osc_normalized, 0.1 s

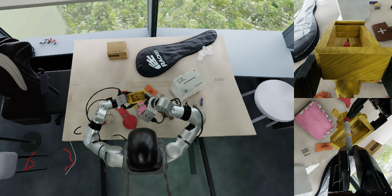R 251 -22 256, 31 41 -86, 42 75 51, 8. L 314 52 161, 33 -88 -35, -94 -27 -23, 62. Camera 3 -15 1039, 33 -2 -94, -6 -100 0

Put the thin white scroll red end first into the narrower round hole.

[0.057, 0.028, -0.011, -0.086, -0.059, 0.012, 1.00, 0.000, 0.000, 0.000, 0.000, 0.000, 0.000, 0.48]
